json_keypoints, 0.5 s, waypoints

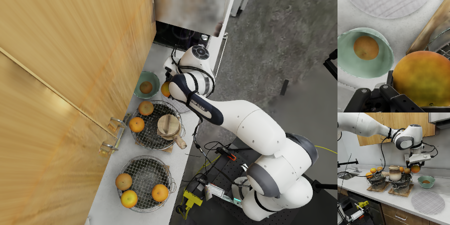R 624 -91 437, 21 26 -94, -82 58 -2, 73. Camera 353 220 1510, 18 -20 -96, -76 -65 0
{"arm": {"points": [597.9, -123.0, 549.5, 661.4, -118.0, 437.7, 585.6, -64.6, 435.5]}}

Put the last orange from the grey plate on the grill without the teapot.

{"arm": {"points": [563.2, 24.8, 654.9, 609.9, 40.0, 542.4, 567.7, 70.7, 541.1]}}
